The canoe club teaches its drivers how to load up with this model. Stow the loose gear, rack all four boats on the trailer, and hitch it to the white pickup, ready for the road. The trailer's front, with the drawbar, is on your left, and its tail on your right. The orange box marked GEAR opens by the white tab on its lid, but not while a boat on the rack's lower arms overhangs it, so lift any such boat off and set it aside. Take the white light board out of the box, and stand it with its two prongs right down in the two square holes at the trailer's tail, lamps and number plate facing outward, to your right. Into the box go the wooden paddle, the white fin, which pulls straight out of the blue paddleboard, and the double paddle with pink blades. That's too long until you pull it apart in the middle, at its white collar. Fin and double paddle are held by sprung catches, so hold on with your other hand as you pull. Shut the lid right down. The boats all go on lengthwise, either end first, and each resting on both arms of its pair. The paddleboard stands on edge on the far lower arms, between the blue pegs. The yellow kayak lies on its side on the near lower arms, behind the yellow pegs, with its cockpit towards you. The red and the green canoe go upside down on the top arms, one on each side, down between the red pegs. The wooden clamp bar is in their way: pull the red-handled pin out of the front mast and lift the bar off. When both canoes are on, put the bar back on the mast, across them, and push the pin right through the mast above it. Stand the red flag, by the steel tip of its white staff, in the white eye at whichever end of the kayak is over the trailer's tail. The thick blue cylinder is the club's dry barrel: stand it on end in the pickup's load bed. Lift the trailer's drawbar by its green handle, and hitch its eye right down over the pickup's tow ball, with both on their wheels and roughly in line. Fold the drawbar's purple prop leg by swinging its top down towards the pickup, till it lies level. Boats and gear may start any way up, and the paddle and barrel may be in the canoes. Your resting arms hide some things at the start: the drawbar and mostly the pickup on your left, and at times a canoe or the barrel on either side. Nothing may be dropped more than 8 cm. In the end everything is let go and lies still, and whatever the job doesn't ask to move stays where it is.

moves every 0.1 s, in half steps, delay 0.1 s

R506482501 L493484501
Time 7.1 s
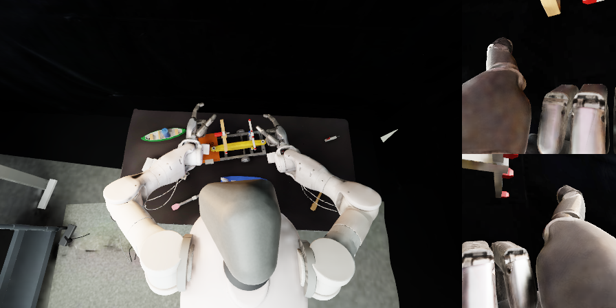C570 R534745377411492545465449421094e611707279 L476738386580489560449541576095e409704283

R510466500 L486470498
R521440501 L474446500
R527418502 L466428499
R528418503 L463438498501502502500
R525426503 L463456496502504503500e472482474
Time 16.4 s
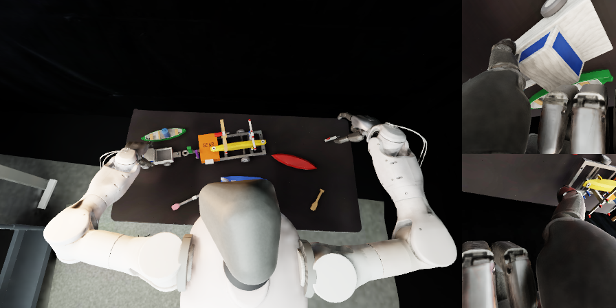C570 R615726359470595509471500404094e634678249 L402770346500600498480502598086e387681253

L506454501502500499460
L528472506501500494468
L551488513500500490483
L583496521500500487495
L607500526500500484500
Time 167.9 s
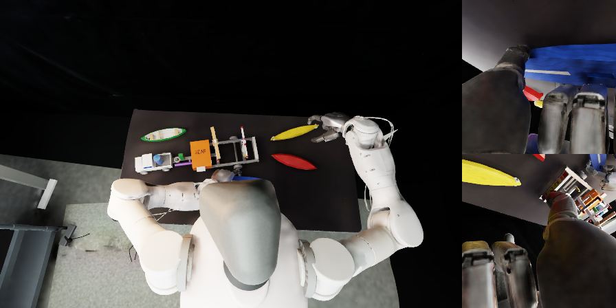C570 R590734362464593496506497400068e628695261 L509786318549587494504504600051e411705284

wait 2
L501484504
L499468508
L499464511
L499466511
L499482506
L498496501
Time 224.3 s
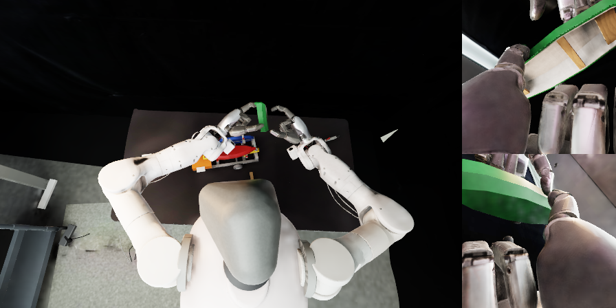C570 R539700356401484503496504400073e625699265 L527694357600497492508501600054e414686294

R490502500
R478502502
R472502504498498501500
R470504503
R474504503e488522507
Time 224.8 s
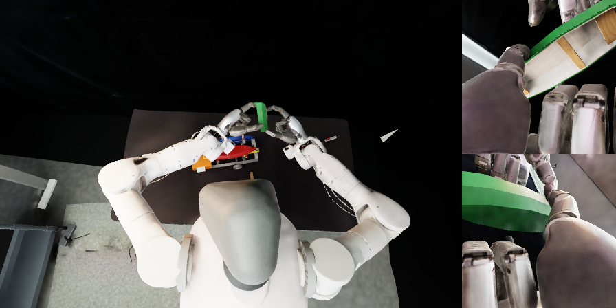C570 R534700356401483502497503400073e624700267 L527694357600497492508501600054e414686294

R478502502e488524504
R488502501500500500469
R497500500500500500469
R500500500500500500490
R500500500500500500490
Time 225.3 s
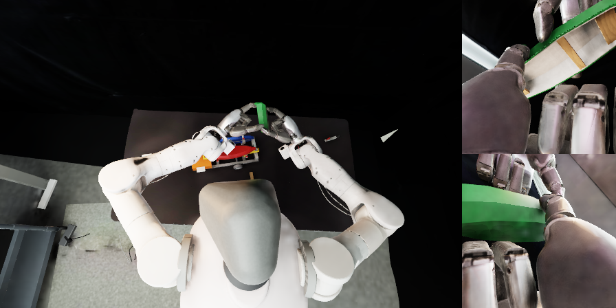C570 R531701356401483502497503400054e622703269 L527694356600497491509501600054e414686294

R500500500500500500490
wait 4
L498500501500500500523
L498500501500500500523
L500500500500500500513
hold
hold
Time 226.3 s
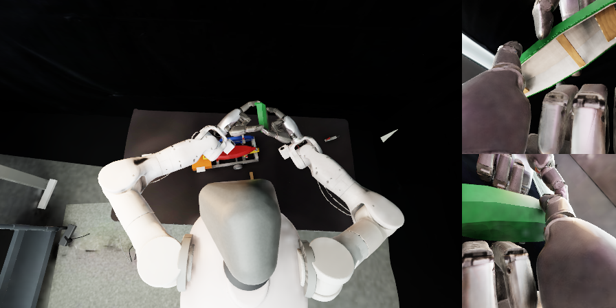C570 R531701356401483502497503400054e622703269 L527694357600497492508501600071e413686293

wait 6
L483500501
L466500502
R491508502499498493490 L445504505
R484516505497496487490 L432508505502500503500
R470528511496490472490 L419524507505500516500
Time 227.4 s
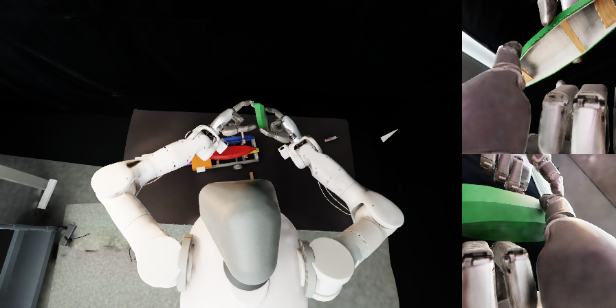C570 R529702357401487501498502400054e621703270 L518695357600498491509501600071e409685289

R457540513495486461490 L414536507507500525500
R451548516494488451490e479488534 L401544509509498531500
R448556518495488445490 L391550510510498535500
R450558517497488444490 L386550511507496538500
R451558516500490444490 L388548509505494539500
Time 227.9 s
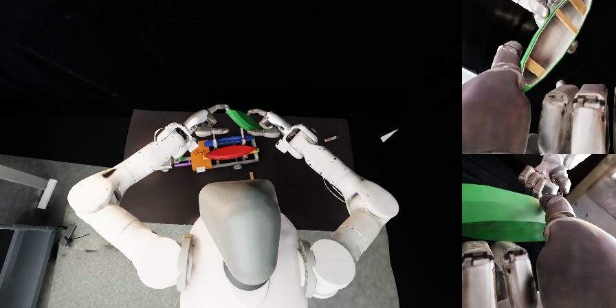C570 R517715361405530489510495401054e616699279 L492706359596525492509496600071e398680277

R456558515502492445490 L388548509505494539500
R458558515504492443490 L388548509502494539500
R463558514508492443490 L388546509501492540500
R466556512508492443490 L387544508499492541500
R473550508509494450490 L387542505497492541500
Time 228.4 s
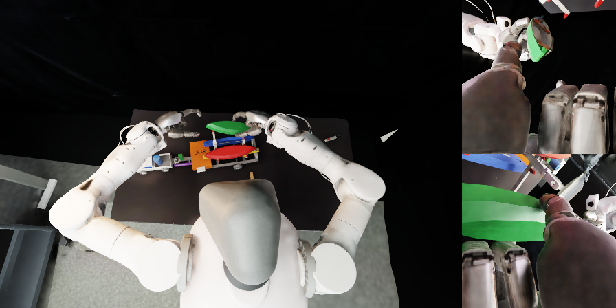C570 R506732364436576485514492401054e604691291 L462719361580560498505496600071e391676266

R477542506512492457490 L386540503497492541500
R485530504508494471490 L386538503495490542500
R491518502504496482490 L384538502493488543500
R498510501503498490490 L395534499495490539500
Re497488502 L405530499494490535500
